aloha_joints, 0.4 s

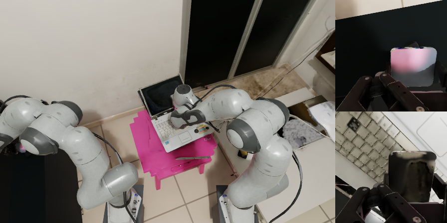R joints 21 13 13 -133 -5 148 -29, 441 0 263, 4 3 -100, -93 37 -2, 67. L joints 31 26 41 -108 -22 126 -18, 234 887 330, 0 0 -100, -98 -19 0, 65. Camera -190 40 1388, 53 3 -85, 1 -100 -2
[0.546, 0.457, 0.710, -1.884, -0.377, 2.203, -0.311, 0.74, 0.373, 0.231, 0.227, -2.320, -0.096, 2.586, -0.500, 0.76]

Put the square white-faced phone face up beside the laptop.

[0.546, 0.457, 0.710, -1.884, -0.377, 2.203, -0.311, 0.27, 0.432, 0.350, 0.258, -2.142, -0.153, 2.506, -0.532, 0.30]
